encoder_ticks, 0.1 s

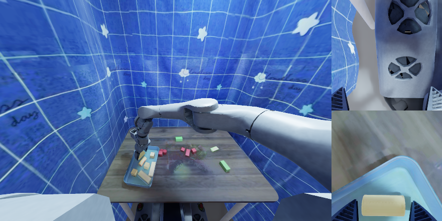R joints 8 15 -102 -50 108 -60 -22, 319 215 29, 14 20 -97, 82 -57 0, 75. L joints 117 0 0 -106 -1 55 1, -89 241 -283, 7 2 -100, 1 -100 -2, 119. Base. Camera -122 23 648, 87 1 -49, 0 -100 -1
2137,2213,892,1476,3280,1366,1798,75,3379,2053,2043,843,2040,2672,2062,119,0,0,2048

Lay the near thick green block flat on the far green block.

2141,2209,898,1466,3295,1362,1783,77,3379,2053,2043,843,2040,2672,2062,119,0,0,2048
